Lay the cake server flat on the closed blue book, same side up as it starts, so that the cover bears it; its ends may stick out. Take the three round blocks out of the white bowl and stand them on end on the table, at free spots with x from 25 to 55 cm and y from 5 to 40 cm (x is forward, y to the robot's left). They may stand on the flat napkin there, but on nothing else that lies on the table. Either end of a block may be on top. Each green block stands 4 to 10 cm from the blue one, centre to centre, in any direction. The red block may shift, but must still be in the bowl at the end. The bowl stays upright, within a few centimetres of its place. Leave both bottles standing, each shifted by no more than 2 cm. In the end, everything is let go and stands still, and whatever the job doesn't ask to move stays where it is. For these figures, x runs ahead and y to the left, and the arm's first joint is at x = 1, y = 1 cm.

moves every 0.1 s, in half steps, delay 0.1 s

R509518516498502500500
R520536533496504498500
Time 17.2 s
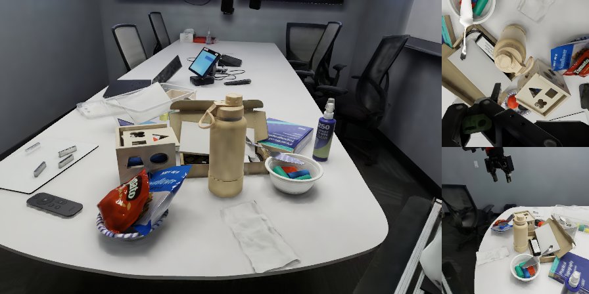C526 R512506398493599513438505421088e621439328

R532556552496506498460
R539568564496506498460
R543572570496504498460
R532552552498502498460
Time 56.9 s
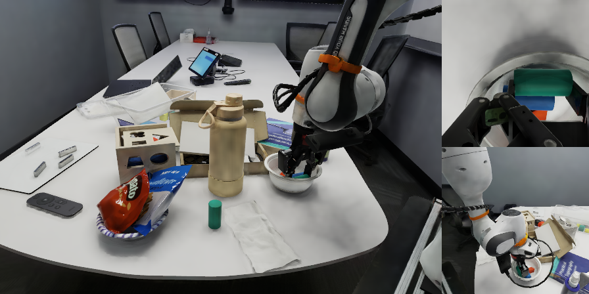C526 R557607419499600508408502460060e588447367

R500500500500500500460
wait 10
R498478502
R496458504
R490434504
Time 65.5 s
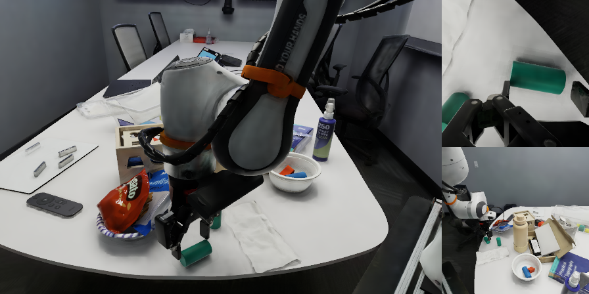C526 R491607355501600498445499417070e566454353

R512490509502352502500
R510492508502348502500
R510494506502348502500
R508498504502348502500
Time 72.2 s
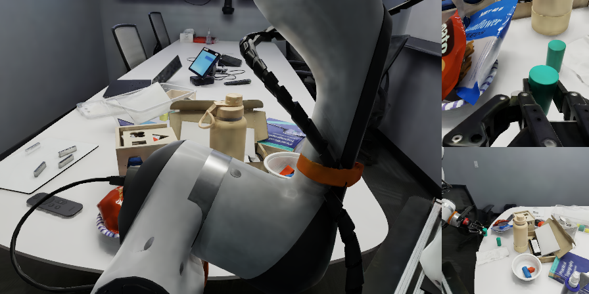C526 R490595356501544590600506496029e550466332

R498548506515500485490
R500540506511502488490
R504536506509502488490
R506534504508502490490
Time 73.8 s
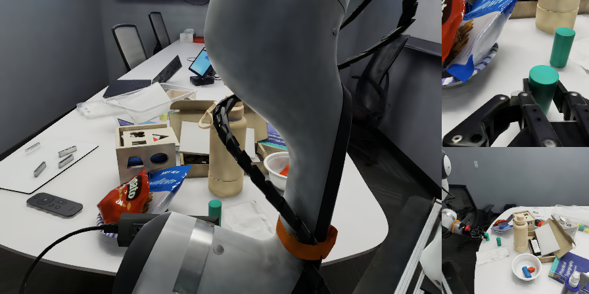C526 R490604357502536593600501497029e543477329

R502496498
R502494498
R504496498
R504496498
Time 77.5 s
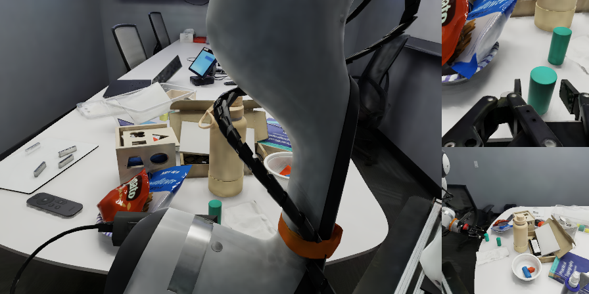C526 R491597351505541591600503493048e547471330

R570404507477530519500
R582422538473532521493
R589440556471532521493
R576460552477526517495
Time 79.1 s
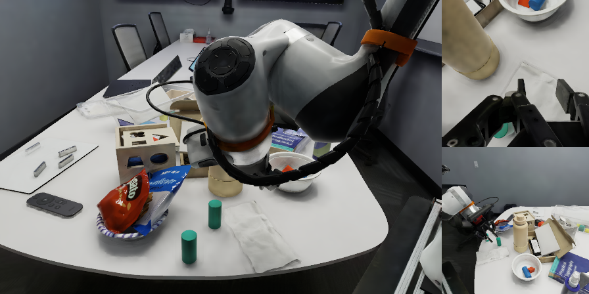C526 R525583382522579557577522440040e590441343

R557492565479514511500
R548490554484510507500
R549490558484512509500
R549492558481514511500
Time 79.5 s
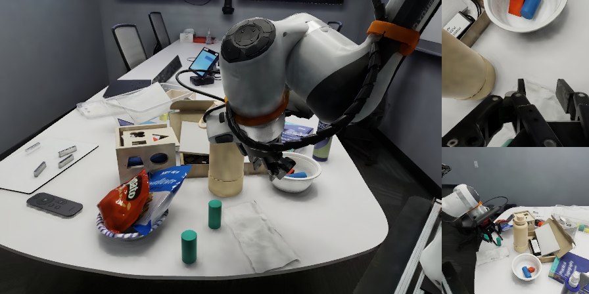C526 R532583391522585549570521432040e597440344

R555494567479516513500
R544492552484510509500
R545494556484512509500
R547496556481514511500
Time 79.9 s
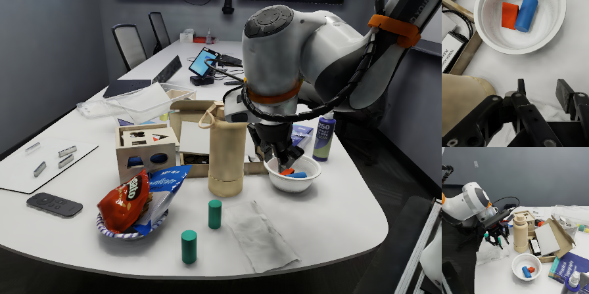C526 R539583400520590539562520424040e602439346

R551498562479514511500
R559500573477518513500
R561502575477518515500
R555502567479516515500
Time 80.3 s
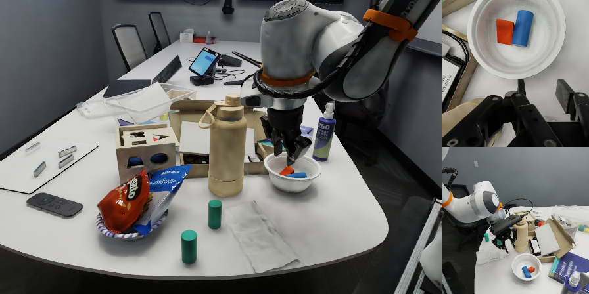C526 R545584409517594528552516416040e605439347

R555506565477518515500
R557512565475520517500
R546512554479516513500
R549520556477518515500
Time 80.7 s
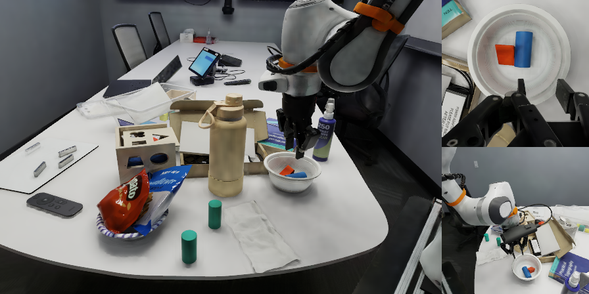C526 R554585418510598516539511409040e607439350

R547528556477518517500
R536524548481512511500
R532532548481512511500
R524536541484512509500
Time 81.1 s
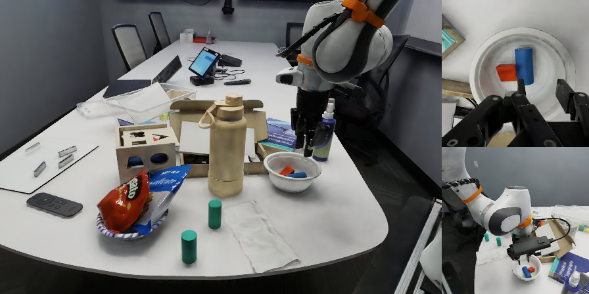C526 R560587423502600505527504404040e606439353

R522538537484510509500
R516534533488506505500
R509534528492502502500
R503530524494498500500
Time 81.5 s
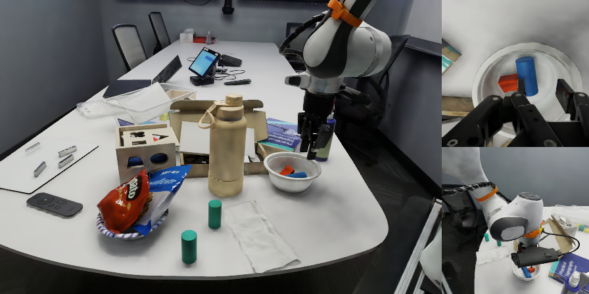C526 R563592425497600498519498402040e602441357

R499530520496496500500
R499528518496494500500
R497528516496494500500
R495526516496494500500
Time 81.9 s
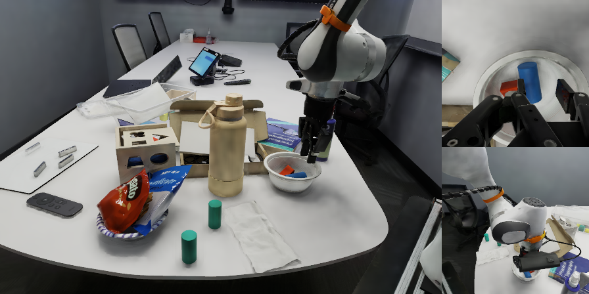C526 R564595426496600496517497402040e598442360

R493526516498494500500
R493520516498494500500
R493514514498494500500
R493510512498494500500
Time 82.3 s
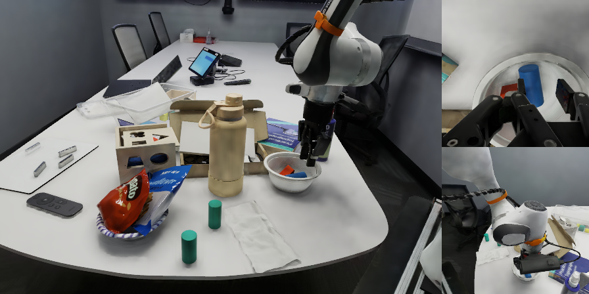C526 R564597427496600495517496401040e596443362

R493506512498494500500
R493506512498492500500
R493506512498492500500
R496506510498494500500
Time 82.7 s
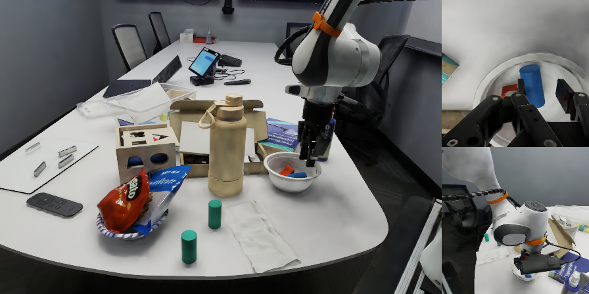C526 R564597427496600496518496402040e595443362

R498506506
hold
hold
R500498496
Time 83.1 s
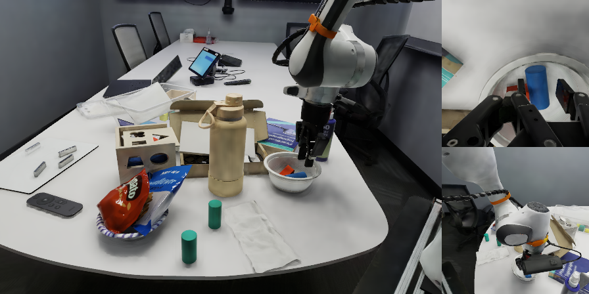C526 R564599429496600495520496402040e594444364

R500496496
R500496496
R500496496
R500496498
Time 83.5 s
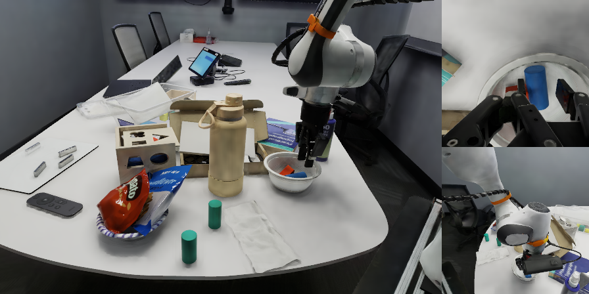C526 R563599428496600494519495402040e593444364

R500496498
R500496498
R500496498
R496510494502508502500
R492526492504516504500
R492540490506516502500
R496552494506512500500
R502558498506506496500
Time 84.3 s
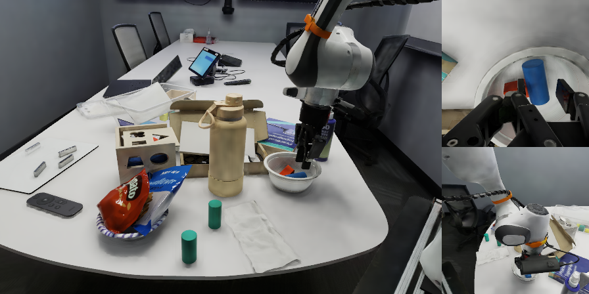C526 R561602426492600495512496401040e591445365

R506558502506502496500
R508544508506500494500
R507530512506498496500
R501522512504494500500
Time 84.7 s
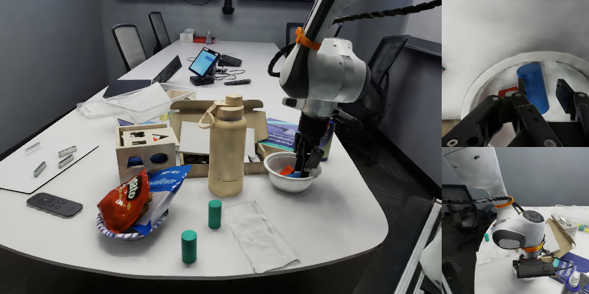C526 R561606425493600495512496401040e588447368

R496518510502488504500
R492520508500480510500
R490522506497474512500
R490522504498478510500
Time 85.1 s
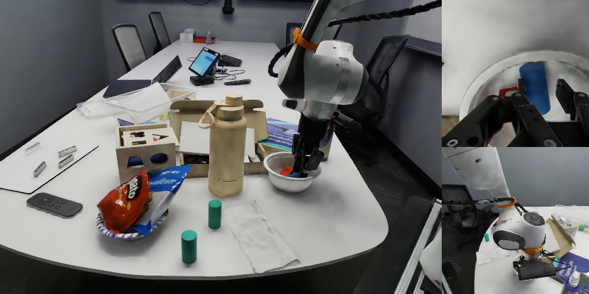C526 R559607425488599494521496402040e588448370

R490522502496478510500
R486522497496476510500
R486522497496478510500
R488522497496480508500
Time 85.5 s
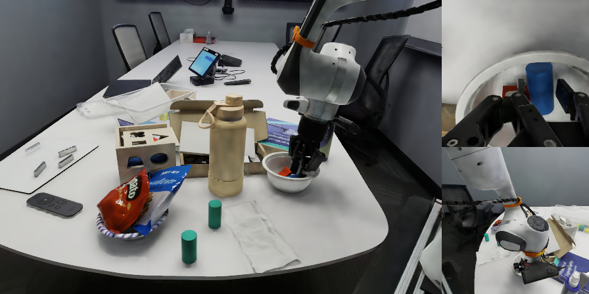C526 R558608425483598491531496405040e589449372

R490522498496482508500
R494522498496488504500
R498520500498492502500
R500518500
